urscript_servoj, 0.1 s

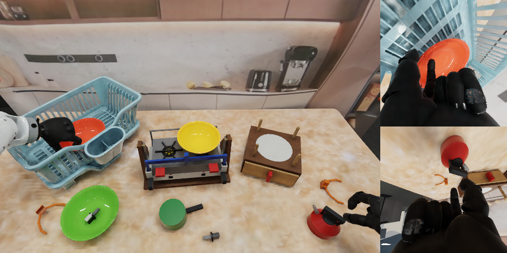R joints -133 -68 121 -120 -48 9 17, 327 -425 134, 45 46 -77, -70 71 2, 24, tips -4 -136 184, -6 -164 184, -10 -140 106, 3 -137 95, 18 -130 87. L joints 35 -42 -31 -38 96 -42 34, 556 449 103, -14 6 -99, 86 -49 -15, 31, tips -8 134 183, -4 175 180, -15 141 92, 4 140 85, 17 139 82. Camera 92 -13 692, 70 2 -71, 2 -100 -1
servoj([-2.3234, -1.1934, 2.1035, -2.0956, -0.8385, 0.1522, 0.3033]) # right
rq_move(189) # right
set_thumb([-0.004, -0.136, 0.184]) # right
set_index([-0.006, -0.164, 0.184]) # right
set_middle([-0.010, -0.140, 0.106]) # right
set_ring([0.003, -0.137, 0.095]) # right
set_little([0.018, -0.130, 0.087]) # right
servoj([0.6166, -0.7250, -0.5363, -0.6575, 1.6833, -0.7314, 0.5955]) # left
rq_move(170) # left
set_thumb([-0.008, 0.134, 0.183]) # left
set_index([-0.004, 0.175, 0.180]) # left
set_middle([-0.015, 0.141, 0.092]) # left
set_ring([0.004, 0.140, 0.085]) # left
set_little([0.017, 0.139, 0.082]) # left

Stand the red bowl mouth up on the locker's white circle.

servoj([-2.3290, -1.1922, 2.1054, -2.0993, -0.8418, 0.1518, 0.3026]) # right
rq_move(175) # right
set_thumb([-0.003, -0.136, 0.183]) # right
servoj([0.6214, -0.7270, -0.5365, -0.6505, 1.6806, -0.7246, 0.5945]) # left
rq_move(255) # left
set_thumb([0.000, 0.142, 0.178]) # left
set_index([0.001, 0.165, 0.174]) # left
